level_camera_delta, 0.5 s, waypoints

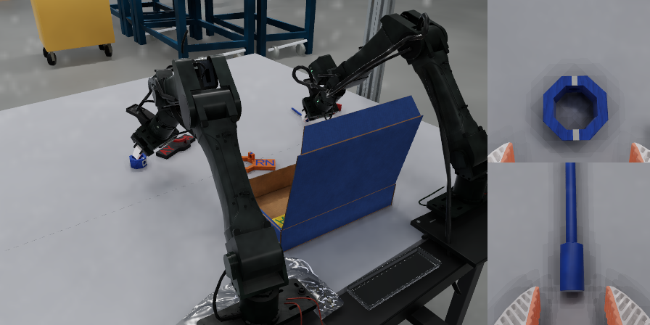R 209 603 1297, -26 76 60, 91 -1 41, 36. L -261 567 1021, -53 79 31, 51 0 86, 63. Camera 625, 0 51 86, 100 0 0

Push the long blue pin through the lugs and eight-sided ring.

R491503518502500502499 L500500500500500500501
